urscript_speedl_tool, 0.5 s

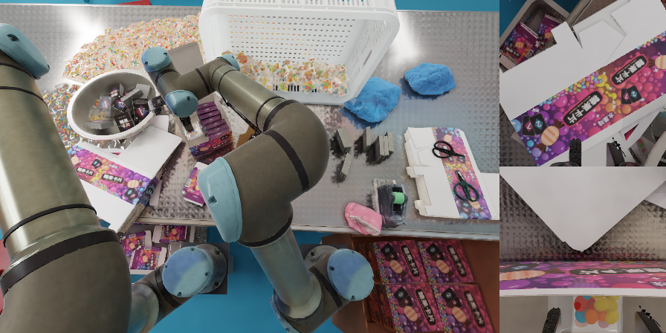R -255 765 488, 0 100 0, -42 0 91, 54. L -534 513 266, 0 100 0, -57 0 82, 20. Camera 852, -1 93 37, 100 2 0

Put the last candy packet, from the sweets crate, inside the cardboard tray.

speedl(in_tool([-0.045, -0.065, -0.201, 0.00, 0.00, 0.00]), a=5) # right
rq_move(97) # right
speedl(in_tool([0.000, 0.000, 0.000, 0.00, 0.00, 0.00]), a=5) # left
rq_move(198) # left
